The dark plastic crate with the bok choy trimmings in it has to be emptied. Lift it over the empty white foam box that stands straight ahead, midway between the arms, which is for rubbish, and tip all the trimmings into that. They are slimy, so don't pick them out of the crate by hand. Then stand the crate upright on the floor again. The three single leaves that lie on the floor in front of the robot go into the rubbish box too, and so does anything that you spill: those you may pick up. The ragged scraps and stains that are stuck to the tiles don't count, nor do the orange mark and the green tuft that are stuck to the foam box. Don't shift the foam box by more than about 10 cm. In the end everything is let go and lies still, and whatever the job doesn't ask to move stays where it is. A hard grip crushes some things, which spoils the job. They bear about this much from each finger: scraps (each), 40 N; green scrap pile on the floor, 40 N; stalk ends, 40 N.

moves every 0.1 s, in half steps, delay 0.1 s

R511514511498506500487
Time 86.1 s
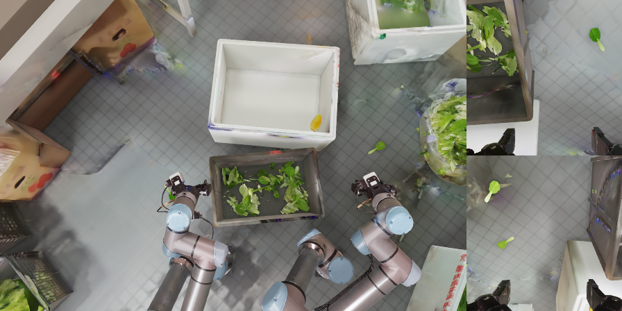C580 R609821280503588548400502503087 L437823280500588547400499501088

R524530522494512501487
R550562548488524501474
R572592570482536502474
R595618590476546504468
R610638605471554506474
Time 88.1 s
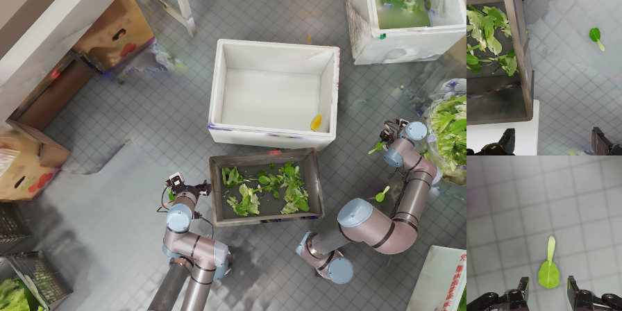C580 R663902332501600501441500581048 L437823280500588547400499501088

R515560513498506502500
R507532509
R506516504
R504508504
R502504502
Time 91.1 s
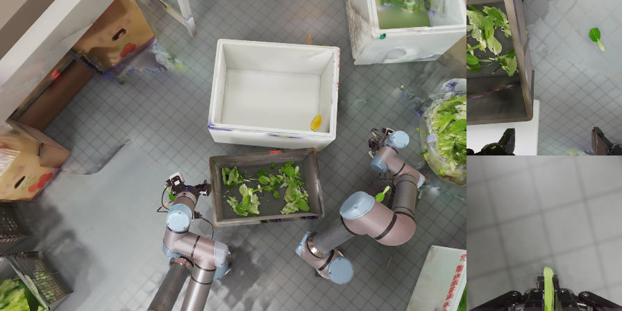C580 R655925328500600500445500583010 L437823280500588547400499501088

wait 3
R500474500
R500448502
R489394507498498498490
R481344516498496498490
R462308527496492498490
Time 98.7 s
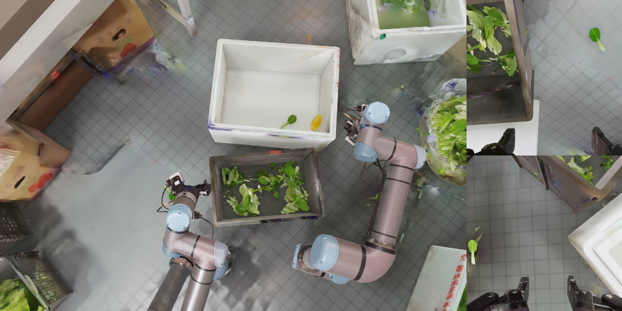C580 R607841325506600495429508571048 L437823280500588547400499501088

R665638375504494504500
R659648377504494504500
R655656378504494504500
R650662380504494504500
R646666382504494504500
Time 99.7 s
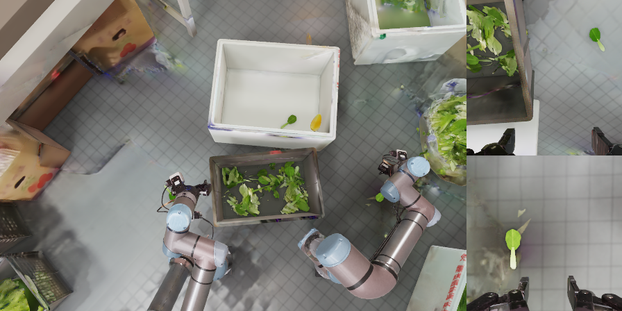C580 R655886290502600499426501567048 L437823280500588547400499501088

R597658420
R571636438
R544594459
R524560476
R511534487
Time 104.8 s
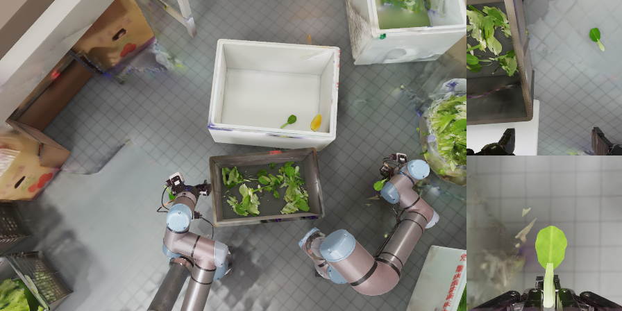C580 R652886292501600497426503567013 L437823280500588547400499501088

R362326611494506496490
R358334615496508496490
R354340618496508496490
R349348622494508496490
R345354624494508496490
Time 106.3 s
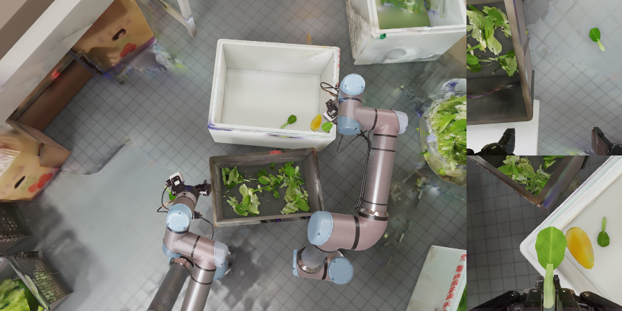C580 R582835349507599490435513575013 L437823280500588547400499501088

R302590588499506492490
R307618574499504492490
R323646556497504494490
R334666544496504496490
R363688525492508497490
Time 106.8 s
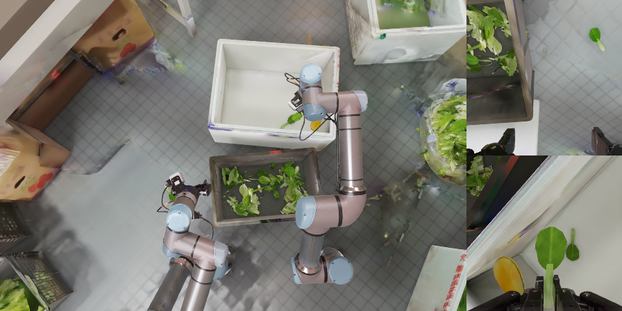C580 R553850362511599488438516577013 L437823280500588547400499501088

R389704511488512501490
R428722496486516503490
R459730487484520505490
R481718484486516505490
R495704484488514505490
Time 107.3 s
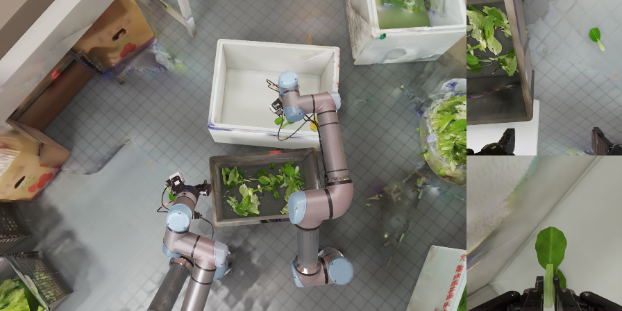C580 R538884364509598481444521580013 L437823280500588547400499501088

R501666488492510503490
R503632490496506502490
R502588494498504502535
R500552496498502500535
R500528498500500500535
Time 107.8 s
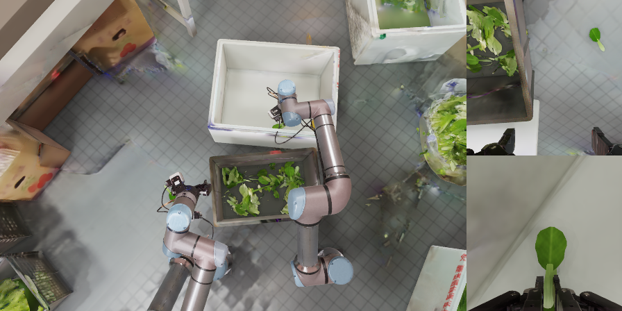C580 R538904362507597477447523582013 L437823280500588547400499501088

R500514498500500500535
R500506500500500500530
R500502500500500500515
hold
hold
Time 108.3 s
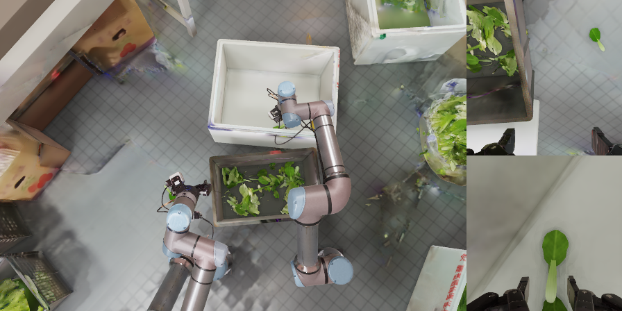C580 R538907362507597477447523582047 L437823280500588547400499501088

hold
hold
R500474500 L486516499496496500487
R500450500 L472532500494492500487
R498400502502492496500 L442570497486482499474
R496354502504486494500 L416602497478474498474
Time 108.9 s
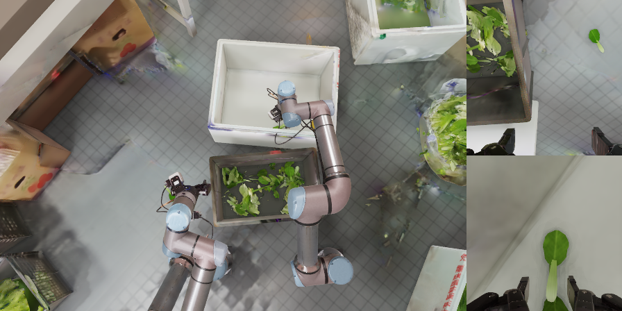C580 R538905362507597477447523582047 L436825280499589546400500499083

R498312502511470489500 L392634495472466498470
R498288500515456485500 L374656494468462495474
R517276489524442482500 L366670491464458493483
R534272477528432480500 L360678490464458493486
R564282457530432482500 L360684490465458491500
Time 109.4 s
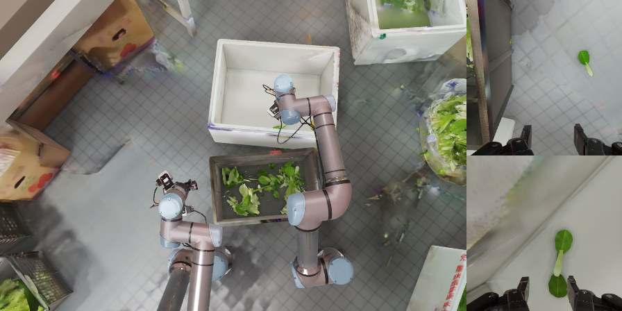C580 R539876362517598487433522571047 L418847280494595530402500480048

R589296441531436485500 L362688489465458489500
R613316421529442488500 L370694489467460487500
R630332404529448492500 L376698490469460487500
R640354383527452494500 L387704489471464488500
R645372368526454496500 L395708489473466488500
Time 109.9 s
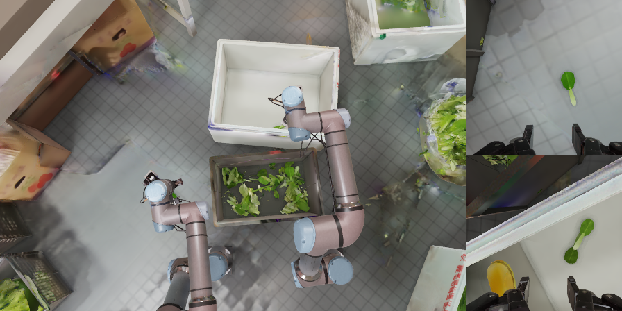C580 R554847352524597508415517549047 L398875279495599512408500460048

R643396349526456498500 L406704490477470488500
R642412337526458500500 L418700491481474488500
R637428327526460502500 L440670493487480491500
R635438319526460504500 L458642493491486493500
R632448314526462504500 L476596494494492496500
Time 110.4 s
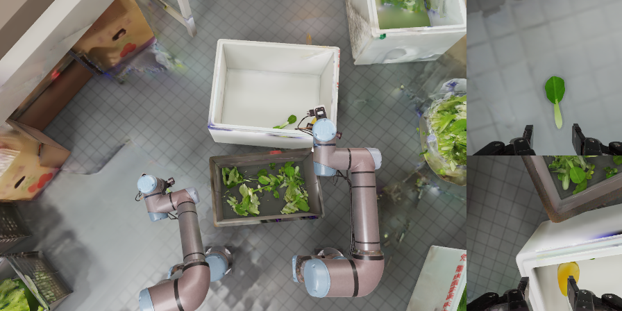C580 R576832329520595526406511531048 L386904278499600501415500448048

R630454312526464506500 L486560495496496498500
R626458310524466506500 L494532498
R624462310524466506500 L496516498
R620466315522468506500 L498508498
R613468321522470506500 L500506498
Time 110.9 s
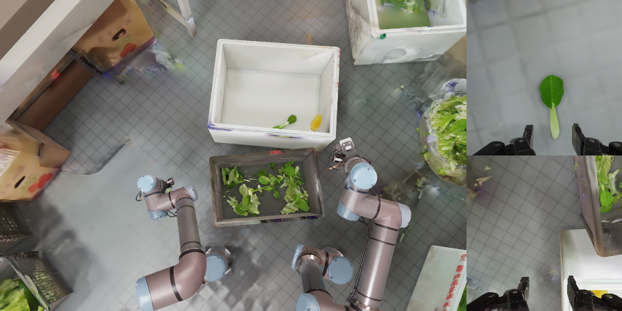C580 R595825303511591539401505516048 L384911278500600500416500446048

R593476351518476505500
R572480380516480505500
R545488419510486503500
R526492452506492502500
R512496475
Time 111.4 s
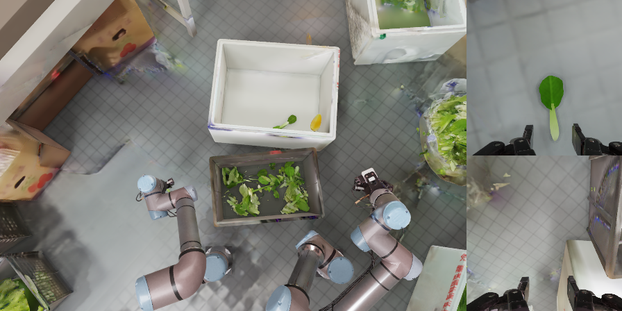C580 R608822282503588547400502504048 L384911278500600500416500446048

R505498488
R500500494
hold
hold
hold
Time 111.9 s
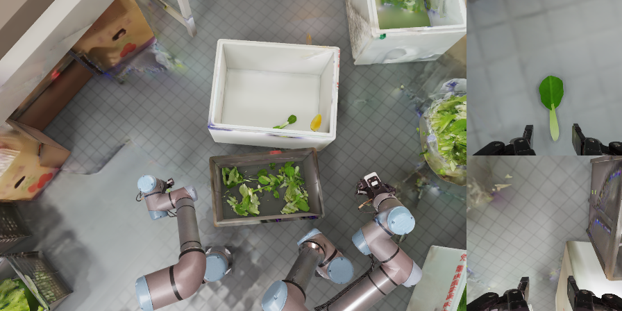C580 R610821280502588548400501502048 L384911278500600500416500446048

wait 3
L490518503500494500500
L481538506502488500500
L479562508502486500500
L479580508500486500500
L486580505500490500500
L490574501500492500500
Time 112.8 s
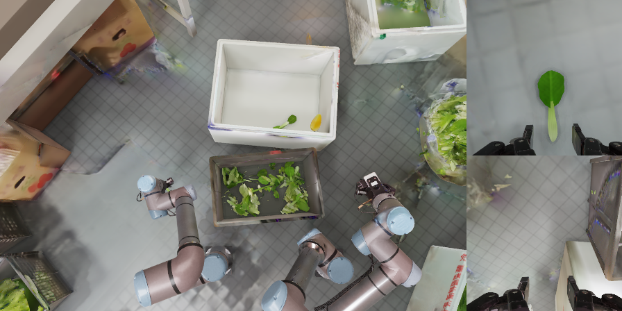C580 R609821280502588548400501502048 L382917279500600500418500442048

L494554500500496500460
L496536498500498500460
L498522498500498500460
L498512498
L498508498500500500464
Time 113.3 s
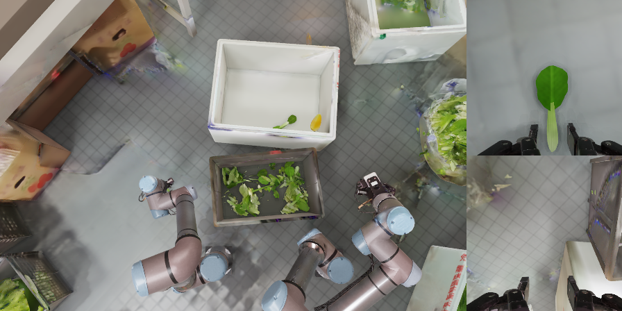C580 R609821280502588548400501502048 L381924279500600501420500440022

L498506498500500500478
L500504498498500500488
L500504498498500500488
L500502498498500500488
hold
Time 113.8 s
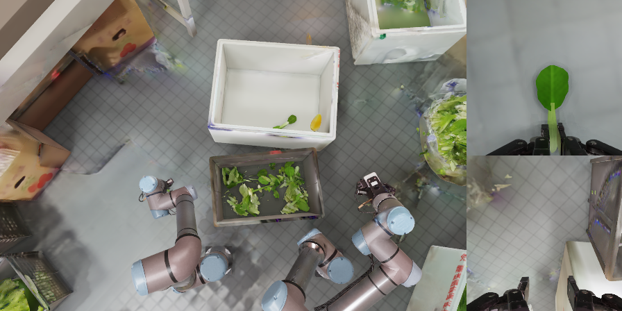C580 R609821280502588548400501502048 L381925279500600501420500440012

L500476498
L500450498
L515398511
L528352528502498500490
L552322550502496500490
L571304568
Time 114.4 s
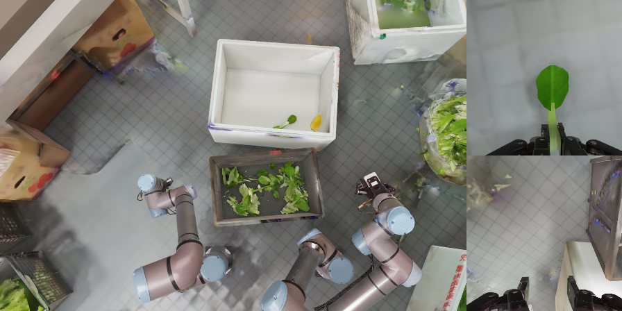C580 R609821280502588548400501502048 L383915280500600500420500440012

L589300584502494498490
L603300593500492498490
L614304602500492498490
L620308606500492498490
L627314611500492498490
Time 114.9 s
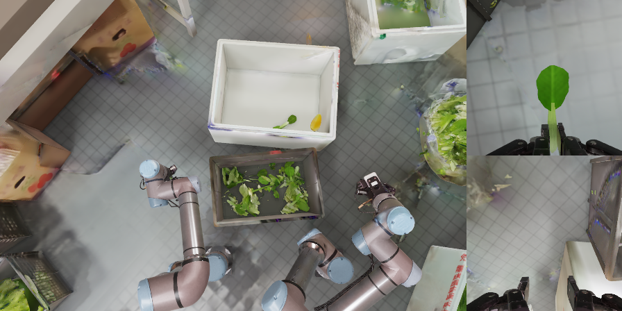C580 R609821280502588548400501502048 L395887293501600500422501437012

L631320615502492498490
L637328618502490496490
L642334622500490496490
L650346625500488496490
L656354629500488496490
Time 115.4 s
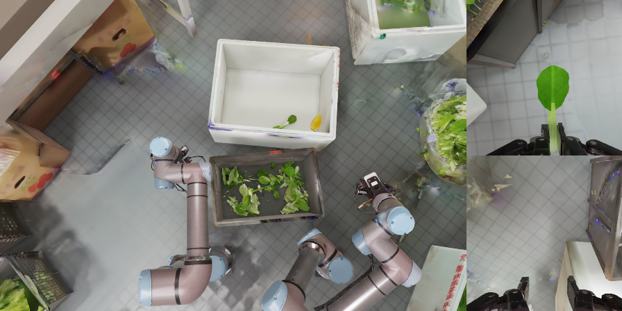C580 R609821280502588548400501502048 L415861311502600501425502434012

L664368632500488496490
L667378634498488496490
L675394637498486498490
L681406637496486498490
L687432642496484498490
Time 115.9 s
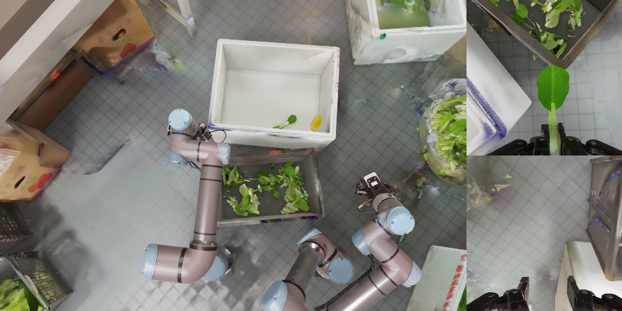C580 R609821280502588548400501502048 L439841331504600500430503429012

L691452644494484496490
L689488646492482495490
L686518648491480493490
L673568637486480495490
L658608626484482497490
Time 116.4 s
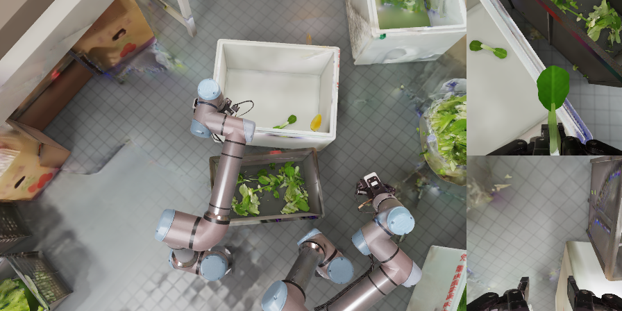C580 R609821280502588548400501502048 L467836353506600498437502423012

L631654595478486504490
L605688569471490510490
L575712538469496515490
L553728516466500517490
L534736501468504519490
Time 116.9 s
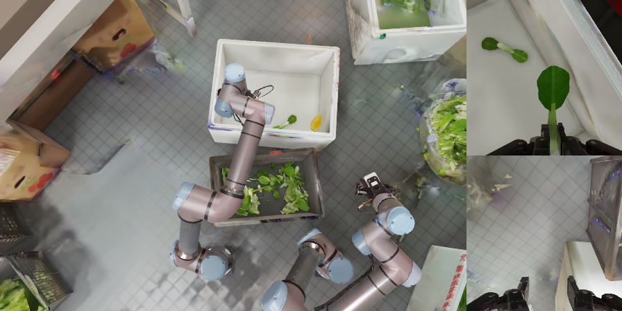C580 R609821280502588548400501502048 L486862368503599484442489419012

L521740490468504519490
L513726487475504516490
L507708487481504512490
L505668490487504509490
L503634492492502505490
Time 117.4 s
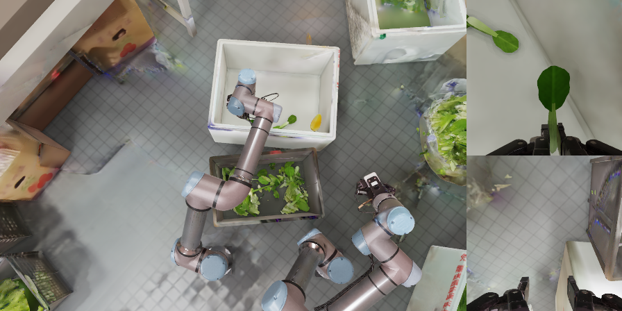C580 R609821280502588548400501502048 L488893367495596472442474422012

L500588494496502504537
L500554496498500502537
L500530498498500500537
L502514498500500500537
L502508498500500500528
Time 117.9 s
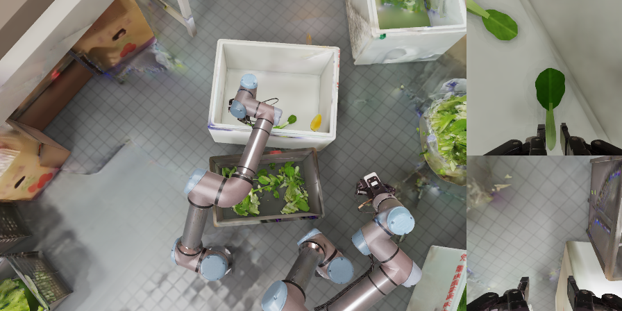C580 R609821280502588548400501502048 L489907366494595469442471424035

L502504498500500500513
hold
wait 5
L498472502
L498446502
L500392506504494496500
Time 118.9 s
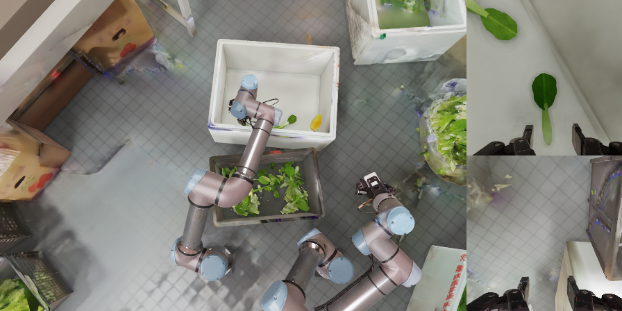C580 R609821280502588548400501502048 L489906366493595469442471424048

L499344508507490493500
L499304512513480489500
L499278516519472484500
L503264514526462482500
L505256510530454480500
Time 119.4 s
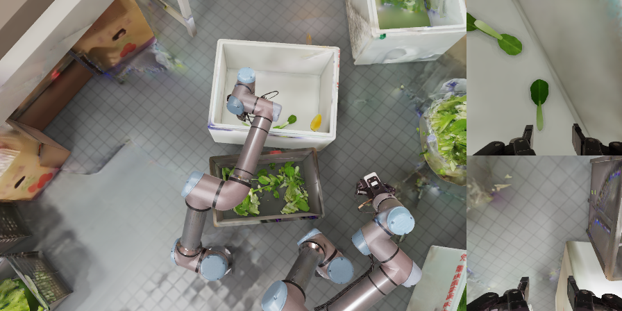C580 R609821280502588548400501502048 L489884367499596473447477419048

L515258485531448485500
L525262460531444489500
L539284417526444496505
L552308380522446504505
L559350340517448509509
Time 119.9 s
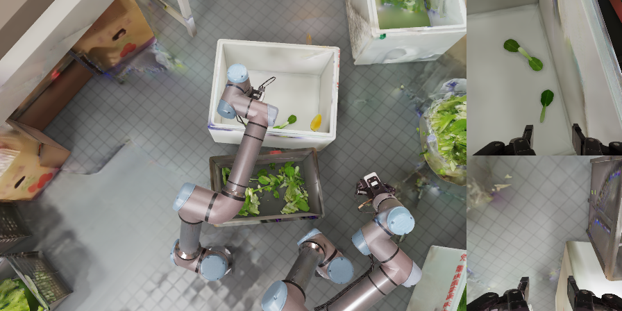C580 R609821280502588548400501502048 L493846362511599491472494404048

L562386310513448513509
L561442292511450515510
L558490282507452517508
L551548298505458516506
L543592315505464514505
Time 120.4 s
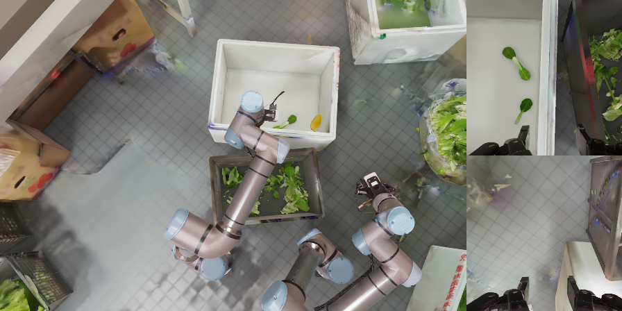C580 R609821280502588548400501502048 L503835333505600498498499400060

L530606362503474510500
L520608401503482508500
L511580441502490504500
L505552466502494502500
L501528484
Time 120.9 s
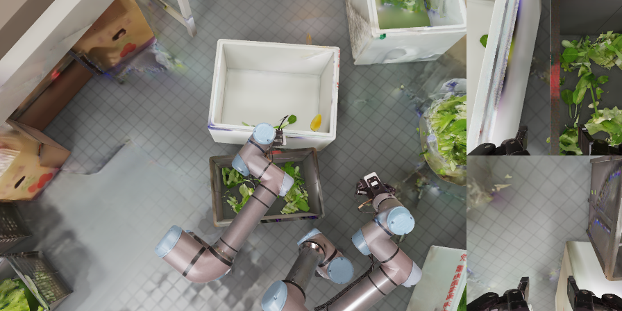C580 R609821280502588548400501502048 L507849315500600500509500400062

L501512492
L500506498
hold
hold
hold
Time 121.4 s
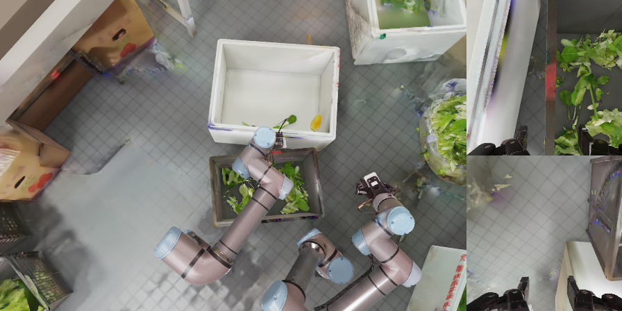C580 R609821280502588548400501502048 L507851315500600500510500401062

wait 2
L502514496
L505530492498500500500
L505562492
L502588494
L502602496
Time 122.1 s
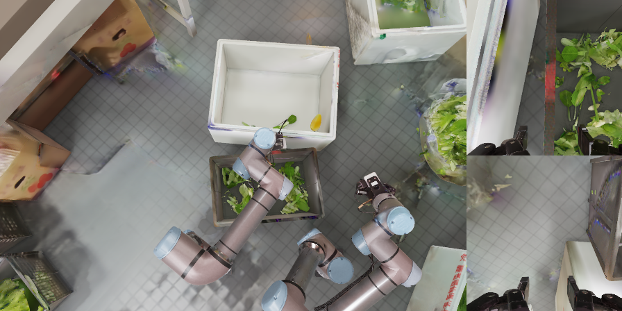C580 R609821280502588548400501502048 L507855314500600500510500401062

L502608496
L500598498
L500584498
L500558498498500500460
L500536498498500500460
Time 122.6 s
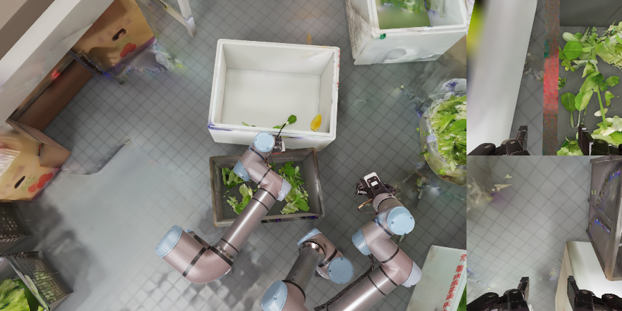C580 R609821280502588548400501502048 L507868314500600500510500401062

L500522500498500500460
L500512500
L500508500500500500460
L500506500500500502464
L500506500500500502478
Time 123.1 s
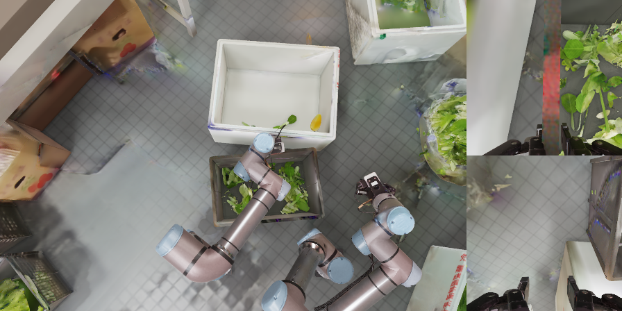C580 R609821280502588548400501502048 L508871314500600500510500401022

L500504500500500502478
L500502498498500500485
L498496496498500500485
L498496496498500500485
L498496496
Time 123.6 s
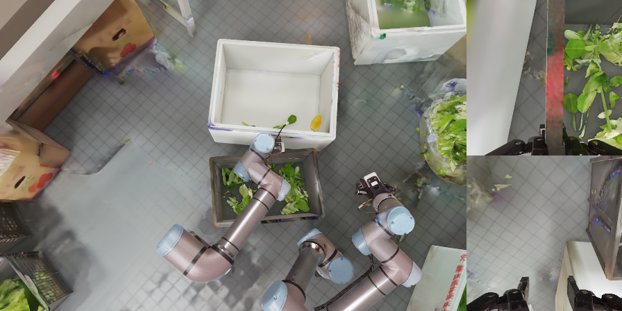C580 R609821280502588548400501502048 L507871314500600500510500401016

L498498498
L500498498
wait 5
L500480500
L500462500
L496432498
L494402500504502500490
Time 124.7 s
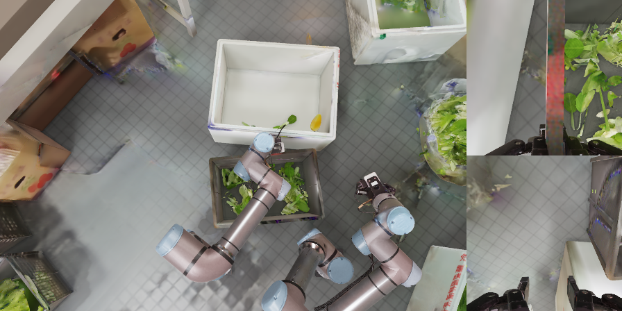C580 R609821280502588548400501502048 L507870313499600498510498401016

L477364492508506501490
L461336487510508499490
L444316479514514499490
L428302474518516499490
L418296471522518500490
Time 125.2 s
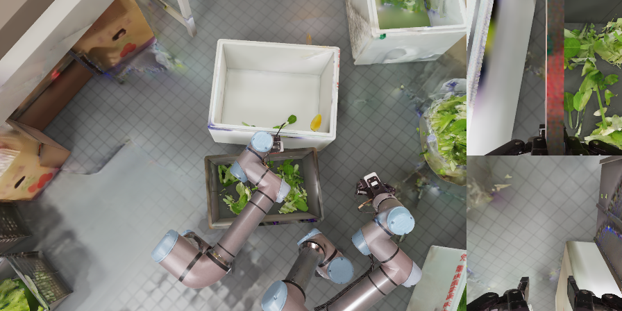C580 R609821280502588548400501502048 L503852312499600502507502400016

L410292468524520500490
L410290468526520498490
L410288470528520498490
L422284477532518497490
L431280484536516497490
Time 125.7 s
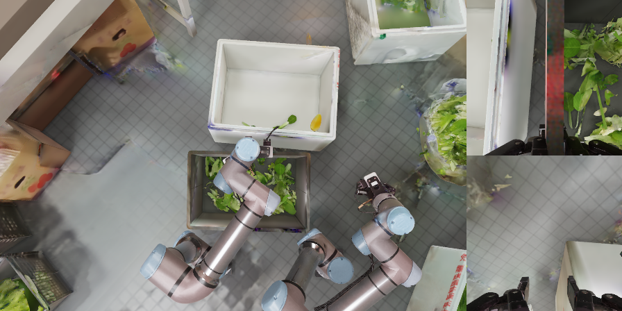C580 R609821280502588548400501502048 L491822308500599514497514401016

L456278502541512495490
L479276516545508496490
L511282539548502496490
L537288557550500496490
L556296577553500494490
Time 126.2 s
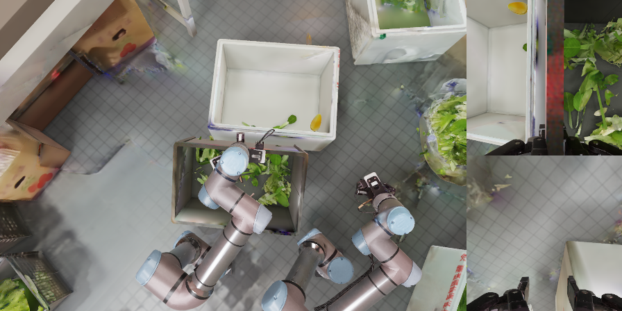C580 R609821280502588548400501502048 L486787310503593536491536407016

L567302592553502494490
L571308606553504492490
L573314616551504492490
L573326631553502494490
L575338641553500494490
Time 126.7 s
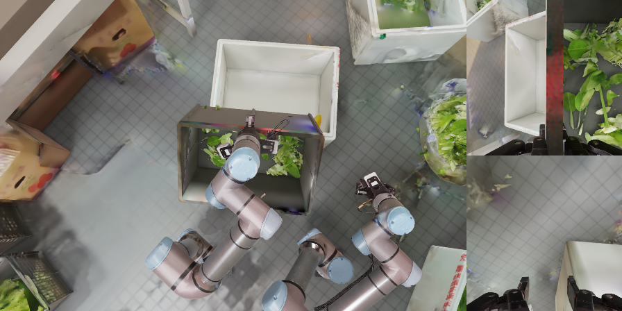C580 R609821280502588548400501502048 L495762324505582557491557418016

L577364659559498493490
L578388673561498493490
L577426687567498492490
L574456695569498492490
L568490698571498492490
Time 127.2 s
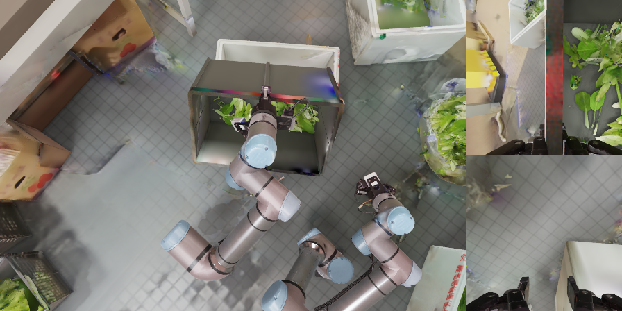C580 R609821280502588548400501502048 L508744349507562578494579439016

L561518702571498494490
L554536693567498494490
L547546687565500493490
L539548662557500495490
L532544643551500494490
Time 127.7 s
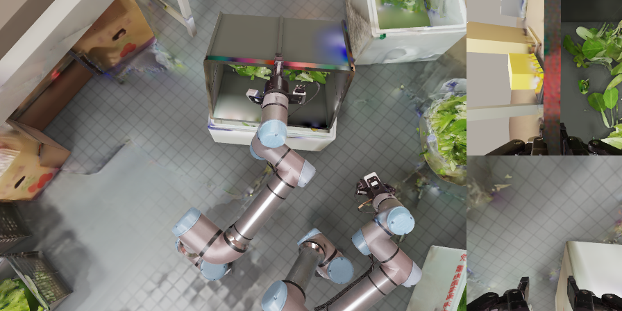C580 R609821280502588548400501502048 L519748382509528596497596472016

L523534610539500495490
L517524584530500497490
L510508553520500496490
L503498530514500497490
L499494514508500497490
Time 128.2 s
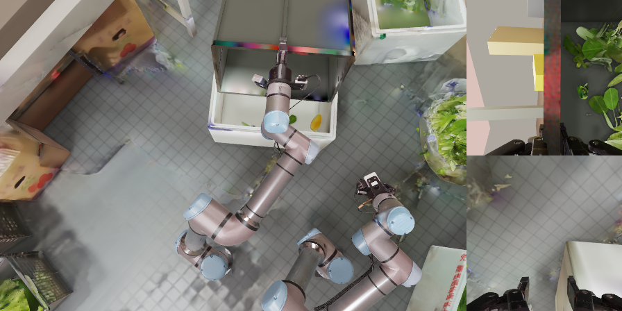C580 R609821280502588548400501502048 L523754396509513599498599487016

L498488504506500499490
L496486500
L496486498
L496486498
L496490498
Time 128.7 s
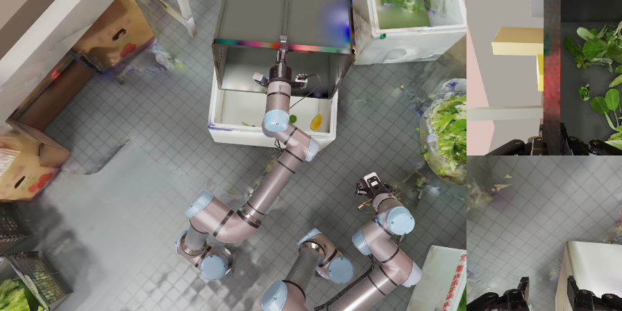C580 R609821280502588548400501502048 L523754398509510599498600490016

L498494498
hold
hold
hold
hold
